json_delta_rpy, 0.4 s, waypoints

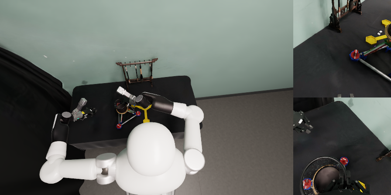R 476 185 270, 40 65 -64, 86 -51 2, 6. L 450 446 152, 50 -51 -71, -71 -70 0, 18. Camera 0 -2 1267, 44 0 -90, -5 -100 -2

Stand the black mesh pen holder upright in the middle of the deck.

{"right": {"position": {"x": 0.5, "y": -0.7, "z": -0.4}, "rotation": {"roll": 0.3, "pitch": 0.2, "yaw": -0.2}, "grip": 0.27}, "left": {"position": {"x": 0.4, "y": 0.0, "z": 0.3}, "grip": 0.27}}
